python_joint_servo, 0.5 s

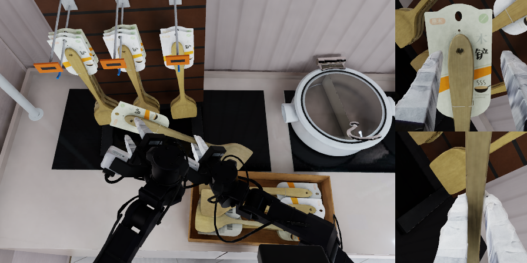R joints 63 138 -137 7 -34 -47, 385 180 285, 84 48 -23, 48 -49 73, 16. L joints -28 83 -90 22 60 -63, 357 322 415, 81 54 -21, 51 -49 71, 49. Camera 72 161 1042, 42 2 -91, 3 -100 0
right.servo_j([1.107, 2.410, -2.390, 0.119, -0.598, -0.827])
right.gripper.move(0.016)
left.servo_j([-0.491, 1.442, -1.579, 0.380, 1.045, -1.098])
left.gripper.move(0.049)

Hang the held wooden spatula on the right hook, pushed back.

right.servo_j([1.107, 2.410, -2.390, 0.116, -0.598, -0.827])
right.gripper.move(0.000)
left.servo_j([-0.401, 1.499, -1.536, 0.298, 0.971, -1.106])
left.gripper.move(0.050)
